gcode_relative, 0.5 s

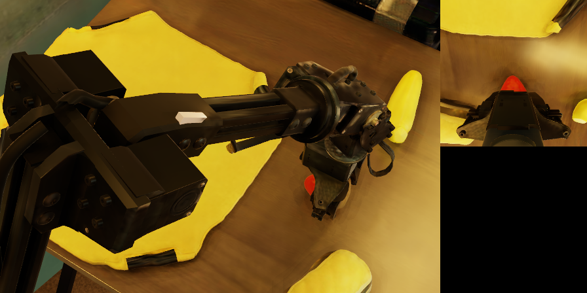R 339 -118 26, 3 -2 -100, 100 3 3, 39. Camera 30 -177 613, 43 27 -86, 54 -84 0

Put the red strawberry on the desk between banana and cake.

G91 G1 X-0.2 Y-0.5 Z-0.4 A0.0 B0.0 C0.0 S26.2
